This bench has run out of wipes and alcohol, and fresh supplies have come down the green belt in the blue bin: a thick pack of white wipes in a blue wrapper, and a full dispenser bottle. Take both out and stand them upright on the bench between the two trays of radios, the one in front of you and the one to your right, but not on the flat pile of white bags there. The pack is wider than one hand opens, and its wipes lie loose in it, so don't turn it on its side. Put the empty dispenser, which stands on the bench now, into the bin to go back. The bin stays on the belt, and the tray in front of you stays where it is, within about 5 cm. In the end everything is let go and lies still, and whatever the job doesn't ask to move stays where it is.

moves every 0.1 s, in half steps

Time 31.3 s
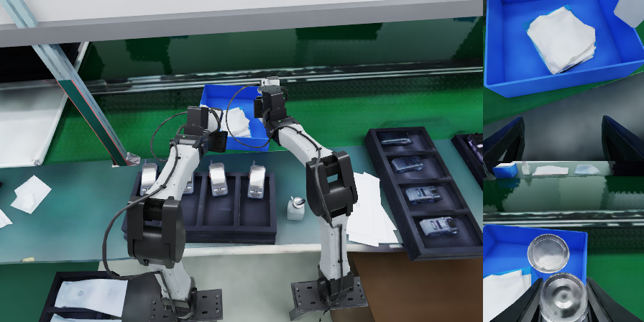C556 R514669434492536593600501508034 L471677395520570568597497474064

R495510554504494496490 L456518534490494502500
R493504562506494498490 L450516540490492504500
R490500579508494498490 L438518553492488504500
R493508558504494496490 L444522541492490504500
R495520554502494496490 L452534544490492504500
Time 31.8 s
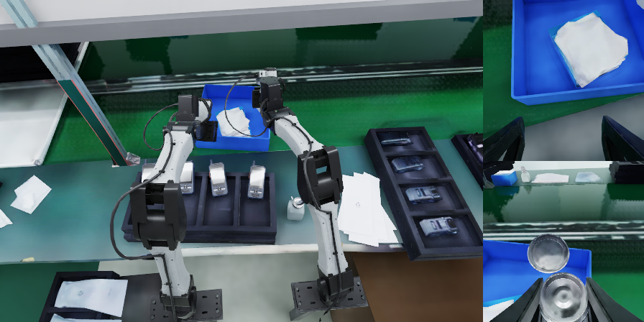C556 R512670448492532594600501508034 L462677405515572567598498481064

R493528558502494496490 L459538554490494504500
R493530560502494498490 L461544558490494504500
R498560536492494496490 L478554551490498504500
R501580512486496495490 L498556546492502502500
R500588500484496495490 L516558545494506502500
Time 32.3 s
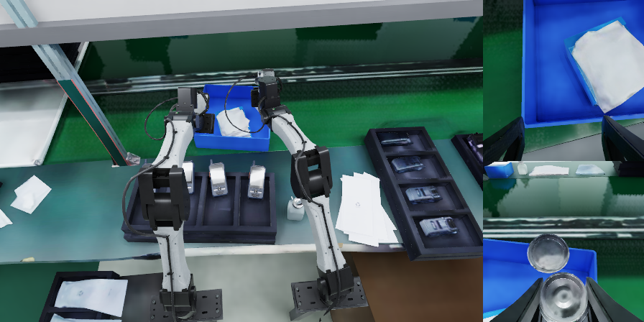C556 R512679456492535593600501508034 L459683417512574566599499484064

R498564498488494497490 L515548527494506502500
R498574496484494497490 L513548529494506502500
R500582494482496497490 L514542533498506502500
R500588494482496497490 L512544535
R500570500488496499490 L509542520
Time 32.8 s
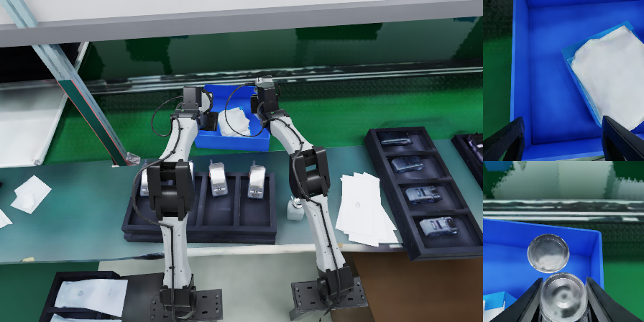C556 R512689455492542590600499509034 L461689425513574566598499482064

R498552504490496500490 L504532508
R498546502492496500490 L502520500
R500538502494496500490 L500516498
R500530502494498502490 L500520496
R500522502 L500520496
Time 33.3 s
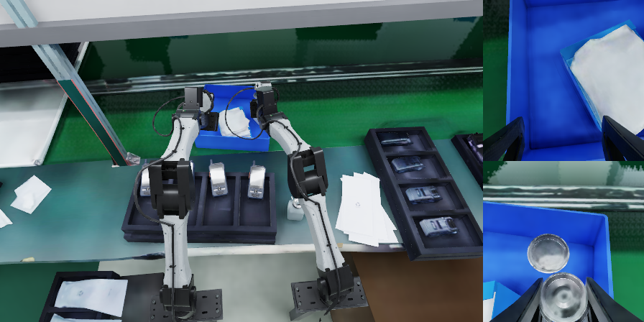C556 R511696456492546588600499509034 L461690426513574566598499481064

R500518502 L500520496
R496512500 L500520496
R490508498500496500490 L500520496
R484508497 L500518496
R480508497 L500516496
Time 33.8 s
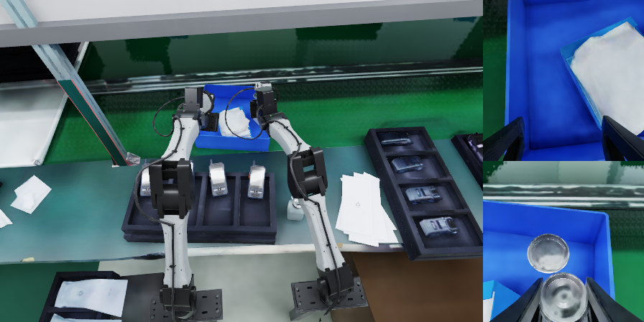C556 R511696456492546588600499509034 L461691426513574566598500481064

R482506497502498500490 L500512496
R482506497 L500510496
R482508497 L500510496
R482512495 L500510496
R482512495 L500510496
R482512495 L500508496
R484512495 L500508496
R484512495 L500508496
R484512495 L500508496
R484512495 L500508496
R484512495 L500508496
R484512495 L500508496
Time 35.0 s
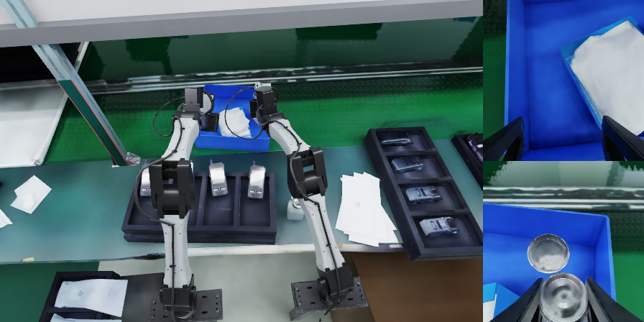C556 R511695456492545589600499509034 L461692426513574565598500481064

R484512495 L498508496
R486514495 L500508496
R492516494 L500508496
R500516496 L498508496
R504516498 L498508496
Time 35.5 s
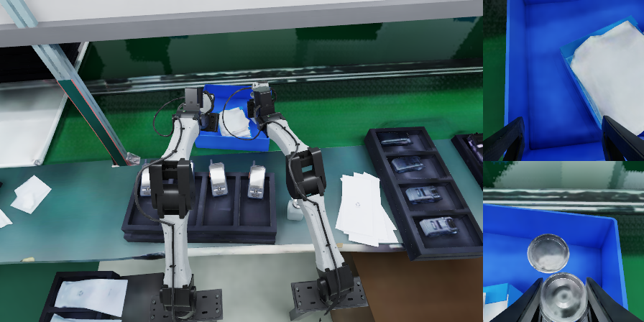C556 R508695456491544589599500511034 L461692426513574565598500481064

R506518498 L500508496
R506518498 L500508496
R504516498 L498508496
R506518498 L500508496
R506518498 L500508496
R506518498 L498508496
R506518498496500498520 L498508496498500498460
R504518498496500498520 L500508496498500498460
R504518498496500498517 L500508496498500500460
R506518498 L500508496498500500475
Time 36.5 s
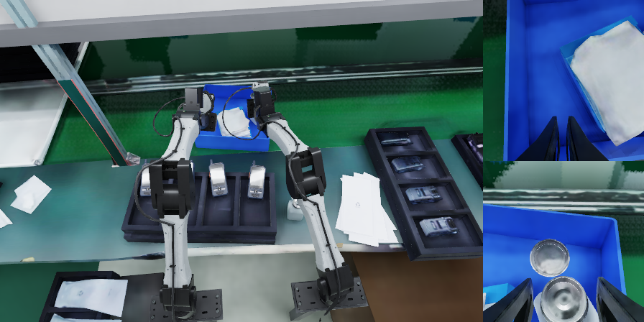C556 R508695456491544589599500511053 L461692426513574565598500481005

R506518498 L500508496498500500490
R504518498 L500508496
R506518498 L500508496
R506518498 L498506498
R507492482
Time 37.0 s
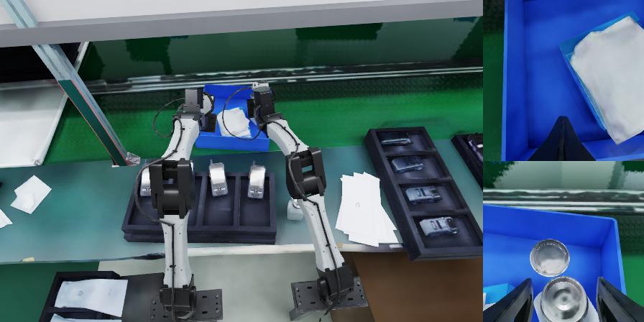C556 R508695456491544589599500511053 L461693425513575565598500481000

R510468463498500498500
R512442451
R509392445508500502500
R507370442510500504500
R507380442508500504500
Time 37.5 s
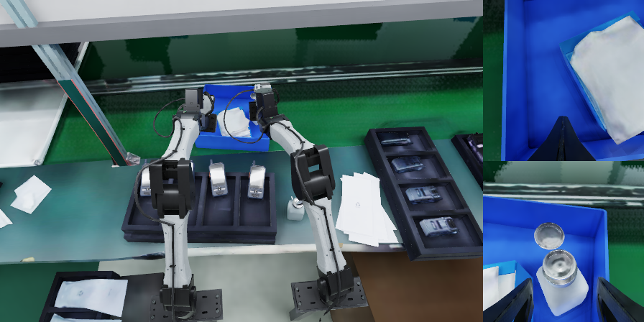C556 R510689446491546588599499511053 L461693425513575565598500481000

R519408435494492500500
R533436426480484497500
R529458445482484499500
R518446461488478499500
R514446465486474497500
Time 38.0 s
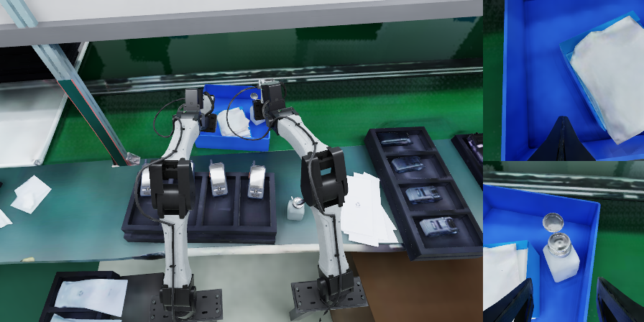C556 R513682435487558580599499517053 L461693425513575565598500481000

R509464472484472497500
R503464484490474500500
R501486486490476498500
R501510486484476497500
R499528482480474497500
